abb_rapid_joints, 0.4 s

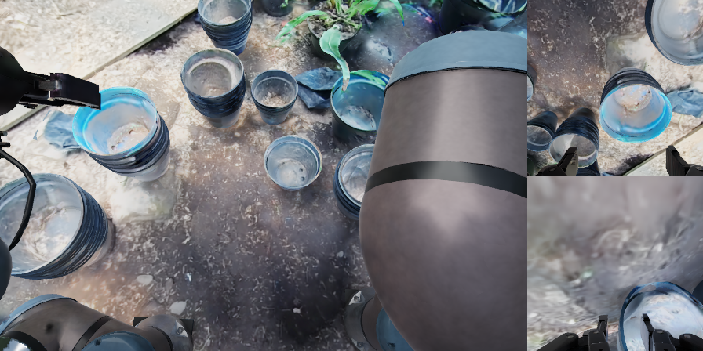R joints -16 -110 155 -104 -56 -111, 209 -466 58, 69 14 -71, 12 95 30, 36. L joints 72 -125 112 -101 -82 -15, 376 246 442, 44 -6 -90, 16 99 1, 87. Camera 79 -12 789, 38 -3 -92, -12 -99 -2
T_ROB_R: MoveAbsJ [-16.4,-109.8,154.7,-104.3,-56.0,-110.9], vmax, fine, tool0;
T_ROB_R: g_MoveTo 36.2;
T_ROB_L: MoveAbsJ [72.5,-125.4,112.1,-101.2,-81.9,-15.0], vmax, fine, tool0;
T_ROB_L: g_MoveTo 87.1;

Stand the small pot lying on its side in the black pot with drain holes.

T_ROB_R: MoveAbsJ [-13.0,-106.7,156.6,-111.2,-54.4,-107.5], vmax, fine, tool0;
T_ROB_R: g_MoveTo 35.9;
